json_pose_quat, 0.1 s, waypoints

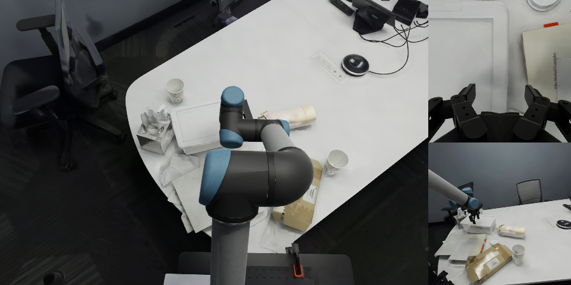R 672 108 165, 11 3 -99, -96 -25 -11, 69. Camera 31 171 1310, 46 -1 -89, -1 -100 0
{"arm": {"position": [0.672, 0.108, 0.165], "rotation": [0.043, -0.790, 0.610, -0.033], "gripper": 0.069}}

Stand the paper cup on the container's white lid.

{"arm": {"position": [0.674, 0.108, 0.189], "rotation": [0.045, -0.793, 0.606, -0.036], "gripper": 0.085}}
